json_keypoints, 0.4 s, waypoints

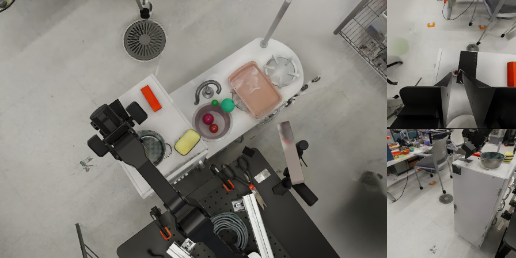R 569 76 36, 51 7 -86, 14 -99 0, 21. Camera 280 -25 1146, 12 -8 -99, -56 -83 0
{"arm": {"points": [507.5, 67.7, 138.7, 565.9, 96.1, 35.8, 571.5, 56.0, 35.9]}}

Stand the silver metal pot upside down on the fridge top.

{"arm": {"points": [472.3, 40.0, 184.6, 528.8, 71.7, 81.5, 528.5, 30.6, 77.0]}}
